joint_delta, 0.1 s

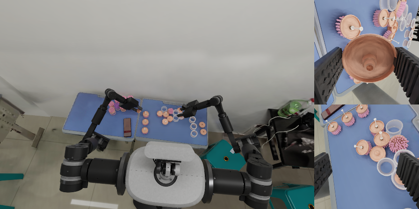R joints -57 71 64 -94 68 89 -26, 503 -113 178, 3 68 -73, 90 -34 -28, 69. L joints -113 -80 113 -100 -57 95 -35, 523 217 137, -2 -68 -74, -4 -73 68, 51. Camera -91 36 1301, 50 3 -87, 8 -100 1

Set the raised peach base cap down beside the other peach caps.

R422514541505597409342501 L545473416503383460560494
